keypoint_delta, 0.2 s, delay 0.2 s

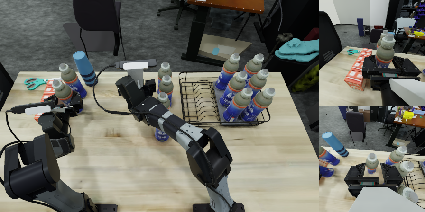R -87 653 503, -8 47 88, 99 -3 10, 68. L -406 692 463, -17 7 98, 99 -1 17, 64. Camera 848, 1 86 50, 100 -1 0

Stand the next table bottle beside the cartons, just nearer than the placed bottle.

R495489525491492502500495505 L500509500467509494534509506
